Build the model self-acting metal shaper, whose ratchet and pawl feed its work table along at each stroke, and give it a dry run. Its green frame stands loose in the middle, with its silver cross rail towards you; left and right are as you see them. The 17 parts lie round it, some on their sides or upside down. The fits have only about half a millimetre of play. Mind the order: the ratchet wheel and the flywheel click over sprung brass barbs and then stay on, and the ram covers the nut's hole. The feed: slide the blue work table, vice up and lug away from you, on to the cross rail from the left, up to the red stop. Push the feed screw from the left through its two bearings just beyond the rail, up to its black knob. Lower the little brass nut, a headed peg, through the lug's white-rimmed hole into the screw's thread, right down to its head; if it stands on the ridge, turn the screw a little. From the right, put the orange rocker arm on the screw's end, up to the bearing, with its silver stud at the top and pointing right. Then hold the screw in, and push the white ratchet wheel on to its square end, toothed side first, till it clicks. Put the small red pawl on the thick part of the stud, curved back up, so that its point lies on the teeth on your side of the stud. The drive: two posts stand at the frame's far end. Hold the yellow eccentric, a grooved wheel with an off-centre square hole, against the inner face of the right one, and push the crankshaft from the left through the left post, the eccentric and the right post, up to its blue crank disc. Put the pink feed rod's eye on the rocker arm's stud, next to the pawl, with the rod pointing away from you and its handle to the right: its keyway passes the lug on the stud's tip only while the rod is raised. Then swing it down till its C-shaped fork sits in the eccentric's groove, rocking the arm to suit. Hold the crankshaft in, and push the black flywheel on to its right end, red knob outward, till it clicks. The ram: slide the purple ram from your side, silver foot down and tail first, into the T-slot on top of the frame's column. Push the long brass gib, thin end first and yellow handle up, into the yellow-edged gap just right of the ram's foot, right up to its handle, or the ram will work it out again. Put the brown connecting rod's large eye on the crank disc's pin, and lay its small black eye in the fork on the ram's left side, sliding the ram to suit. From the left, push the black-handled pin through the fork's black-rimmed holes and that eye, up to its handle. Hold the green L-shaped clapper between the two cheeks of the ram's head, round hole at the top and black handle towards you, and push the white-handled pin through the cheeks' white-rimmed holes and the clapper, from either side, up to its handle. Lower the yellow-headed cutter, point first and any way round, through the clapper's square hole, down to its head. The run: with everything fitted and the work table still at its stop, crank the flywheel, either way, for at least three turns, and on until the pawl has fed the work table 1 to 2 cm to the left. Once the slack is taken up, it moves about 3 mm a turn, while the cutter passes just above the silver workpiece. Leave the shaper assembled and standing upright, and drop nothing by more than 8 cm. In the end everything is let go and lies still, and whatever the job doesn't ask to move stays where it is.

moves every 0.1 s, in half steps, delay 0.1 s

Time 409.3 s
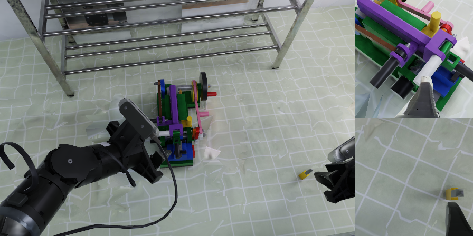C562 R582650289474586543585499552027 L492632301555568549566501425059

R496502503
R496498501
R496500499
R496498499
hold
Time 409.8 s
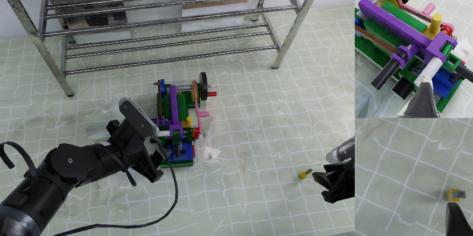C562 R582651290474586544586499552027 L492631302555567549566501425059

hold
hold
R496516503
R493528509
R494534511500498498500
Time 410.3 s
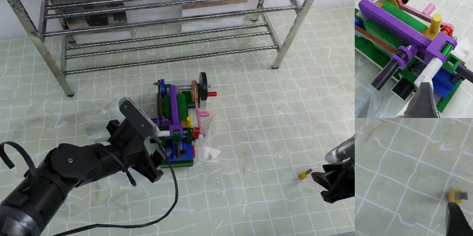C562 R581652290473586543585500553027 L492631302555567549566501425059

R496530512
R499524510
R499520508
R497518508
R497518508
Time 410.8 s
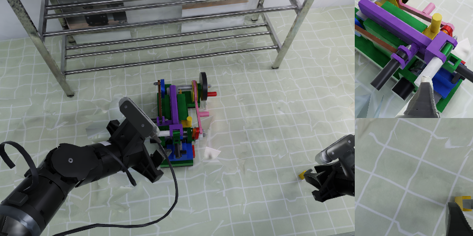C562 R580658292473587542585501553027 L492632302555568549566501425059

R499512506
R499512504
R499512504
R500510502
R500504500
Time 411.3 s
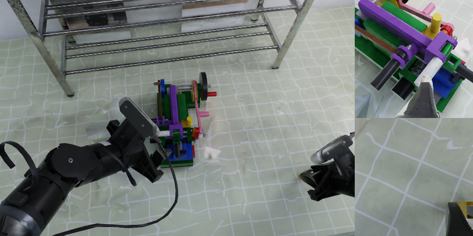C562 R579661293473586542585500553027 L492632302555568549566501425059

hold
hold
hold
hold
R502500500500500500474
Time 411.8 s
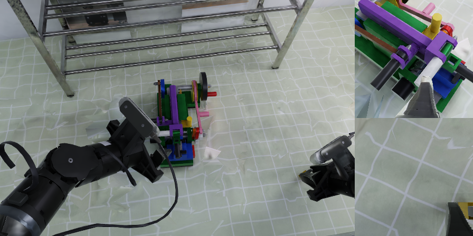C562 R579661293473587542585500553027 L492632302555568549566501425059

R502500500500500500474
R500500500500500500488
R500500500500500502494
R500500500500500502494
R500500500500498500494
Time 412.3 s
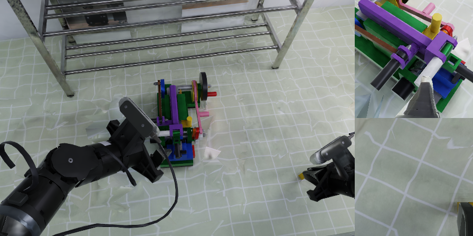C562 R579661293473586543585500553007 L492632302555568549566501425059

hold
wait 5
R496474503500500502494 L499498496493490491500
R491450505501500504494 L499496492486482484500
R466430512491514521494 L500496486469464472500
R442420515481528538494 L501494478459452462500
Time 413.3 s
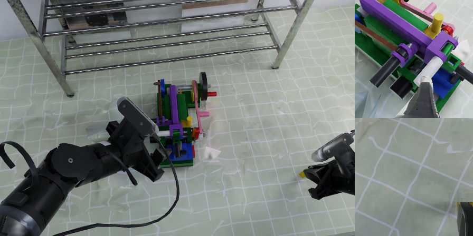C562 R579658293472586542585502553007 L492631302555567549570495429059

R417436515467540550494 L501492474451444455500
R403452514460544555494 L500494472451444455500
R396466511454546557494 L500496472451444455493
R392472510452546558494 L500496472451444455493
R388472508448544556494 L500496472451444455488
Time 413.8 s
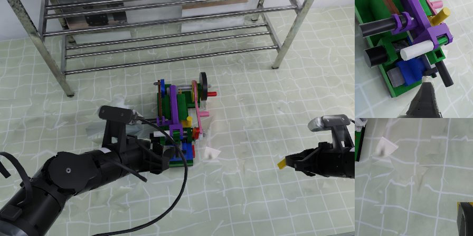C562 R562647297454583532589540523007 L493630297556567549583454468055

R388470506445542553494 L499496474451444455491
R387470501441540551494 L499496474451444455488
R387468499437540548494 L499496474449444455492
R386468493435538546494 L498496471449444455489
R386468489432536544494 L498496471451446455492
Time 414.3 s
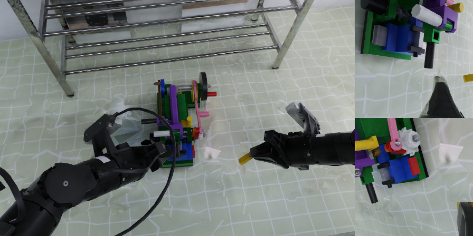C562 R540643298434573518569568475007 L493629293557566549566428520037

R387468485430534541494 L500498472451446455488
R389468484428532539494 L500498472451446457491
R396470480429530533494 L500498472449446455495
R400470477432526529494 L497498473449446455500
R420474477443520523494 L499500474451446455500
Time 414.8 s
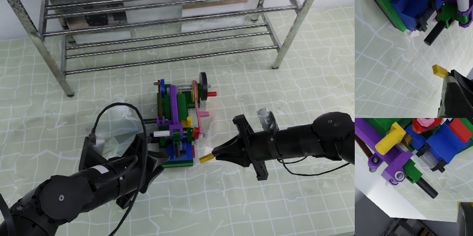C562 R519639296420560504540559430007 L494627288558565550525428565023

R438476480455514518494 L501500474451446455500
R461482487472508512494 L507504479453448458500
R477484491487502508494 L508508485455452460500
R487488492495500505494 L516522500469466472500
R491488493 L523534511482480486500
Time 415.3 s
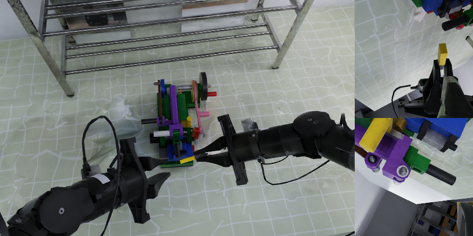C562 R511637295416554499528543414007 L496627285558564550479452585023

R491488493 L519530511491490493500
R491490493 L507522505494494497500
R493490493 L500512500
R497492496 L499510496
R498494500 L499510496
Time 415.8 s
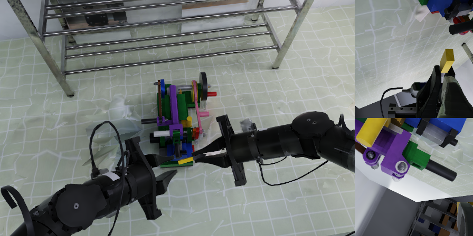C562 R510637294415553498528543414008 L499630287558564551471458586023

R498494500 L499508496
R500496500 L499508496
L501506496
L500502498
hold
